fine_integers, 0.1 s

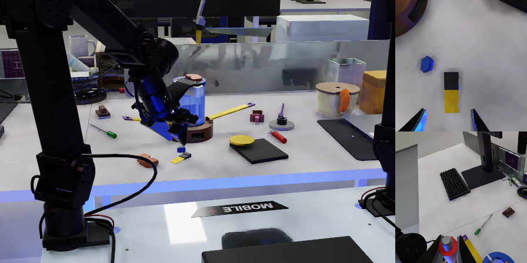R 357 -8 361, 27 93 -26, 91 -33 -25, 13. L 253 81 54, 28 -38 -88, -80 -60 1, 39. Camera -726 238 437, 92 -19 -35, -20 -98 1
35692,-787,36146,-17264,-9696,-10849,1271,25269,8056,5404,25509,-12672,6353,3942

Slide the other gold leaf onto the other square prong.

35692,-787,36146,-17258,-9678,-10868,0,25125,8284,5080,25615,-12745,6183,4036
